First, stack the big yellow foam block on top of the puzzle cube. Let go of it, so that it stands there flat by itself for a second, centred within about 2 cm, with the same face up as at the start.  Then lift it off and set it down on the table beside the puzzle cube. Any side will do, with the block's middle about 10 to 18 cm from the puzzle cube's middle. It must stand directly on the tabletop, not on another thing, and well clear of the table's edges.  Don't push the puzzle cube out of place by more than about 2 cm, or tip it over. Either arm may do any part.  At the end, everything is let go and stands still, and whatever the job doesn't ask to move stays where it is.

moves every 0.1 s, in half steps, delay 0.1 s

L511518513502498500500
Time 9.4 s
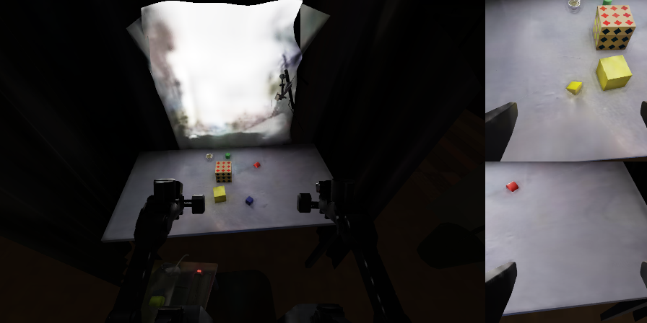C545 R571655352502564577600500498086 L445657352498566575600500502086

L522534526504498500500
L539560545508496499500
L550576557510494499500
L558588566512492499500
L558588566512492501500
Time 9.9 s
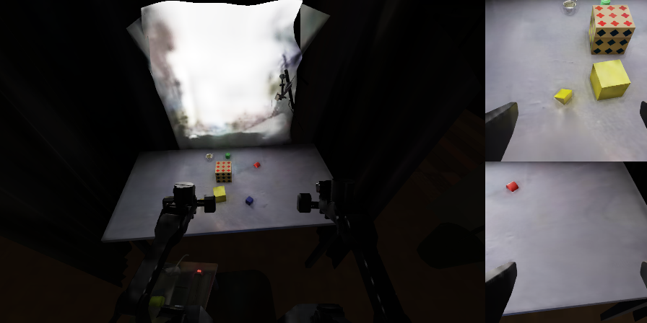C545 R571655352502564577600500498086 L456674365495559580600501506086

L558590568512492501500
L558590568512494501500
L558586566512494499500
L556584564510494499500
L543566549508494501500
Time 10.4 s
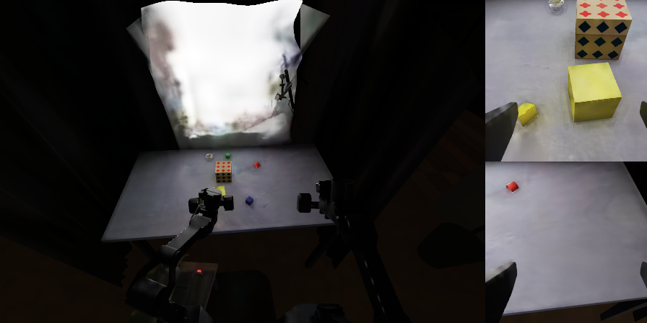C545 R571655352502564577600500498086 L470697380490552585599501511086

L532548538506494500500
L515526519
L506506506
hold
hold
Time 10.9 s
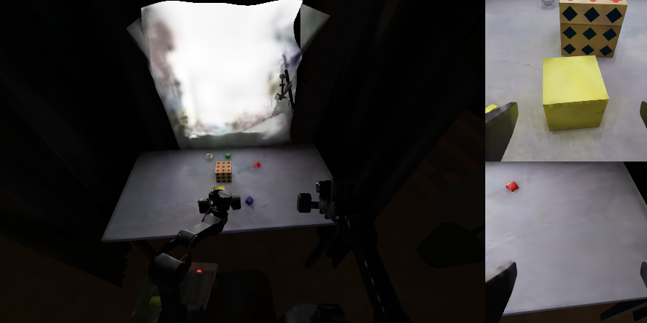C545 R571655352502564577600500498086 L473702384488550586599501514086

L497514518
L494528534502498500500
L491544549502496500500
L490550557502494500500
L493542550
L494532538
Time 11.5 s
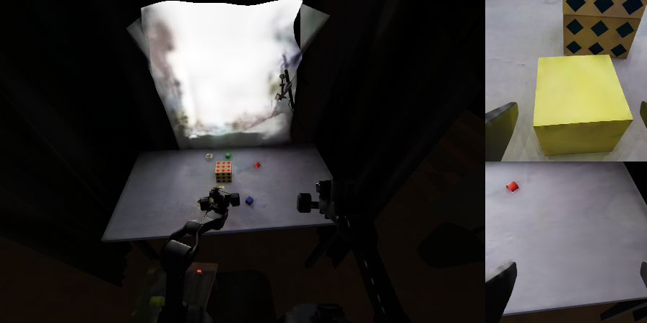C545 R571655352502564577600500498086 L471712395485549586599500517086

L497516518
L500504506
hold
hold
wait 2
L500502498500498500460
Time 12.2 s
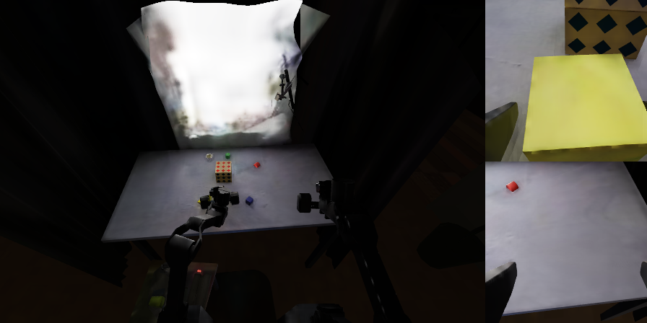C545 R571655352502564577600500498086 L471713397485549586599500517086

L500500500500498500460
L500502500500500500464
L500500500500500500485
L500500500500500500487
L498500500500498500487
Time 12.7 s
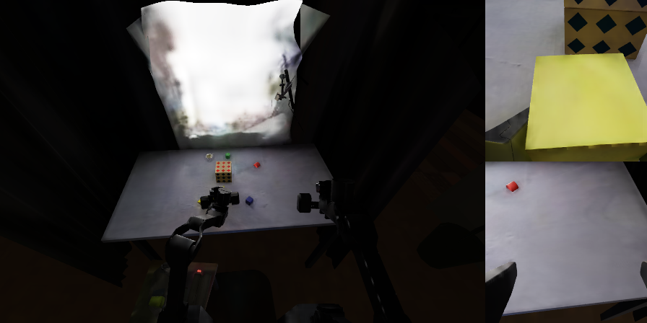C545 R571655352502564577600500498086 L471713397485549586599500517050

L500498500500500500487
L500478502
L500458504
L501426522502504500490
L504406536502508500490
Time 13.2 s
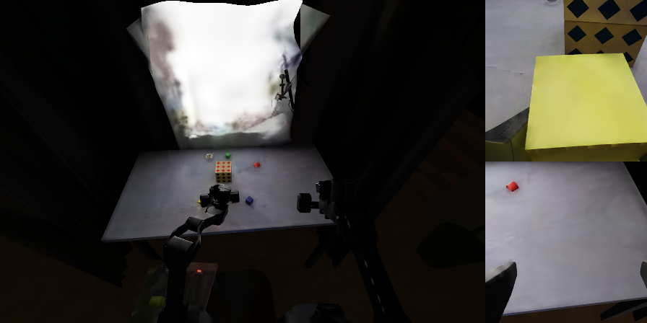C545 R571655352502564577600500498086 L471706399485549586599500517050

L504400554500512500490
L506400567500514502490
L507420583502514502490
L506444593502514502490
L508474597500514500490
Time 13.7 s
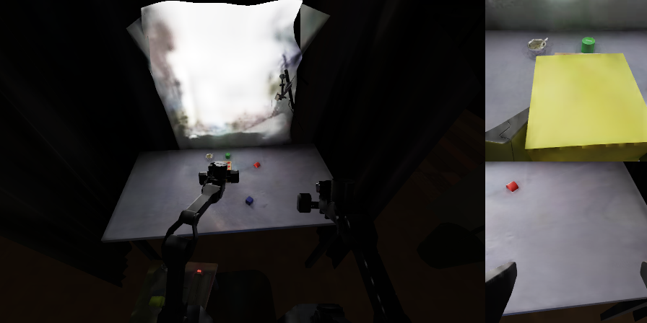C545 R571655352502564577600500498086 L472686418494548587600501506050

L506494595500512500490
L507504575500510502490
L504508556500508502490
L504504526
L501500508
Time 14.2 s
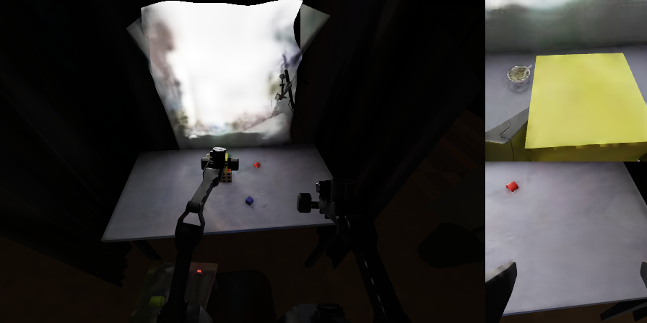C545 R571655352502564577600500498086 L473687434501549587600501498050

hold
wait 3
L502508500
L500518500
L500522500
L502522500
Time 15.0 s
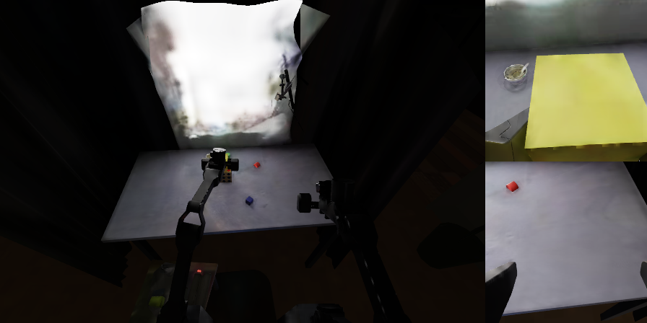C545 R571655352502564577600500498086 L473690434501549587600501498049

L502510500
L500504500
hold
hold
L498500500500500500537
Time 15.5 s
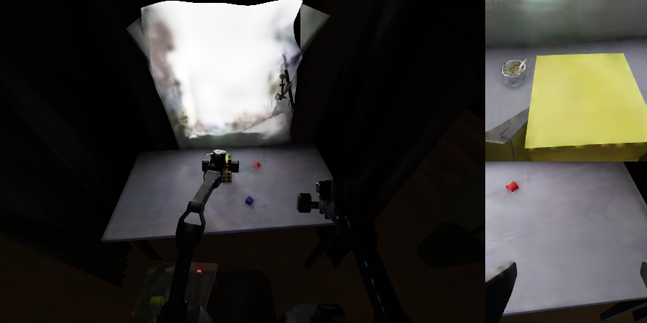C545 R571655352502564577600500498086 L473691434501549587600501498049

L498500500500500500537
L502498498500500500528
L502502498500500500506
L500500500
hold
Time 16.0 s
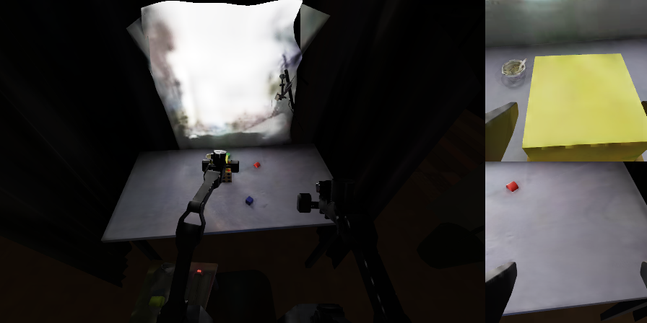C545 R571655352502564577600500498086 L473691434501549587600501498086

hold
hold
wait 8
L500500500500500500460
L500502500498500500460
L500500500500500500465
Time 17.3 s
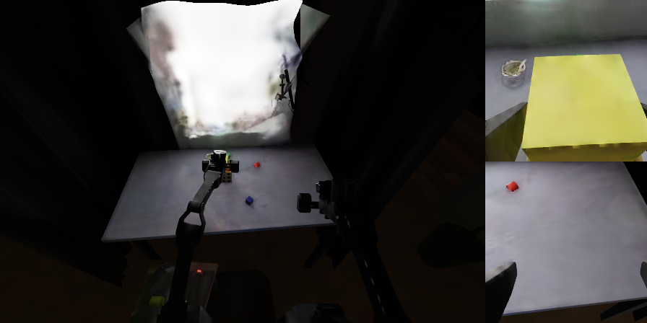C545 R571655352502564577600500498086 L473691434501549587600501498051

L500500500500500500485
L500502500500500500487
L500500500500500500487
L500500500500500500487
L501484490
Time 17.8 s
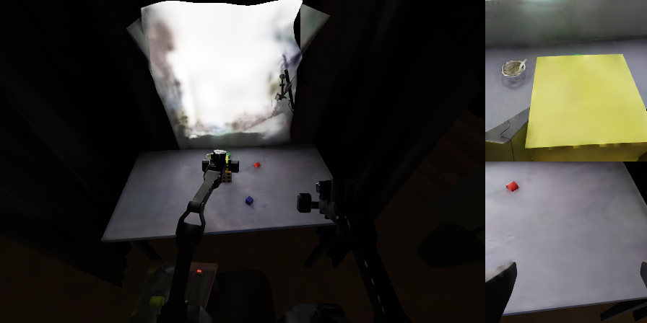C545 R571655352502564577600500498086 L473691434501549587600501498049

L503468478
L510476443
L518486413500500498490
L521508397
L521516395
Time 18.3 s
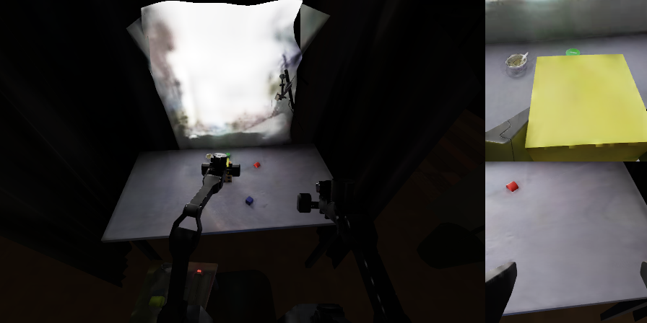C545 R571655352502564577600500498086 L476687419502549587600501498049

L518542405500500500490
L515564419
L509584449
L506594472
L503580492
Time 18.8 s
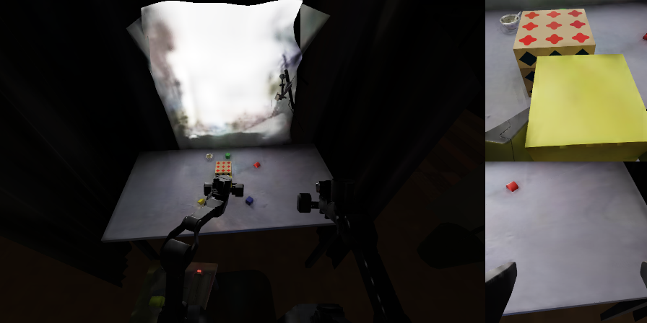C545 R571655352502564577600500498086 L480703401502549587600501497049

L500564498500502498490
L500542502
L500530500
L500514500
L500506500
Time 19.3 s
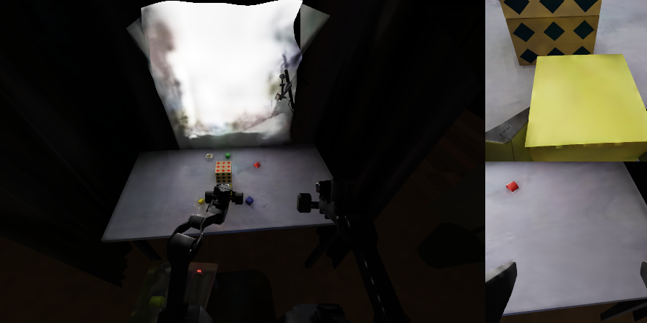C545 R571655352502564577600500498086 L479713401503549587600500497049

hold
hold
L500500500500500500537
L500498500500500500537
L500500500500500500528
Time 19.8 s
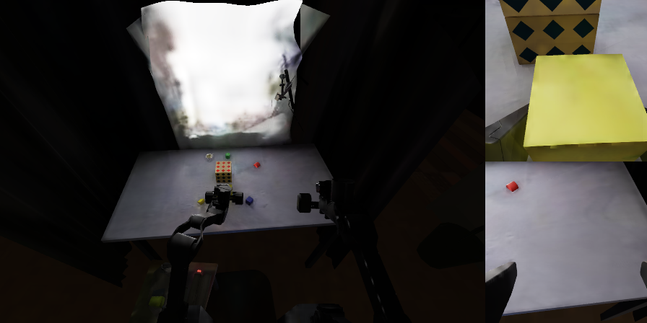C545 R571655352502564577600500498086 L479713401503549587600500497079

L502498500500500500506
L500498500
hold
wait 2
L501480484
L500456468
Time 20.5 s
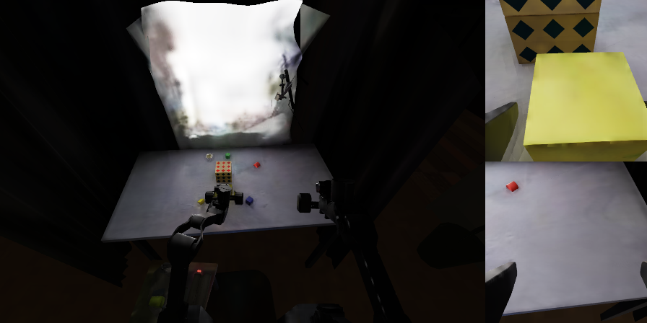C545 R571655352502564577600500498086 L479713400503550587600500497086

L499432450
L498418440
L498426444
L497440454
L498470476
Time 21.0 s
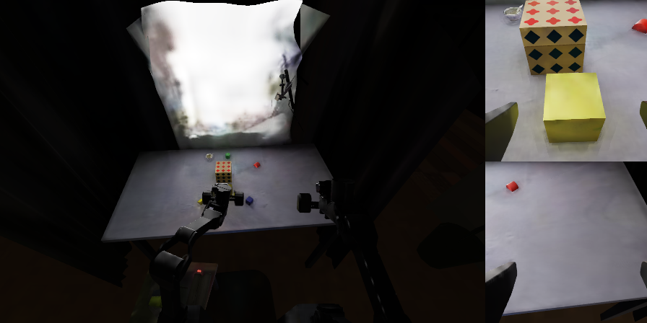C545 R571655352502564577600500498086 L480695387503549587600500496086

L499490492
hold
hold
hold
hold
